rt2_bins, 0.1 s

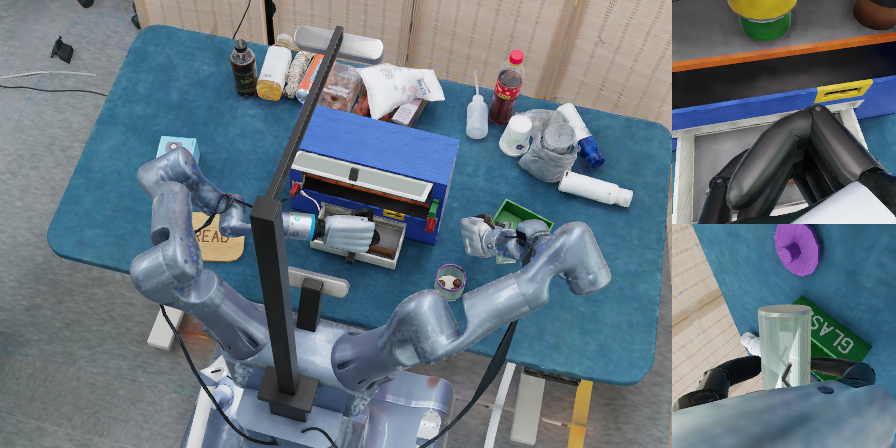R 396 -331 128, 45 -63 -64, 11 74 -66, 40, tips -3 92 122, -15 126 147, -20 78 90, -37 80 83, -54 81 72. L 382 -22 81, 66 -14 -74, -20 -98 0, 21, tips -1 97 118, 19 115 148, 19 79 82, 36 83 73, 54 83 67. Camera -562 -215 1787, 47 13 -87, 26 -96 0

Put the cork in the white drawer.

0 138 124 128 134 109 121 202 128 128 128 128 128 128 128 128 128 128 128 128 128 128 128 128 128 128 128 128 128 188 128 128 128 128 128 128 128 128 128 128 128 128 128 128 128
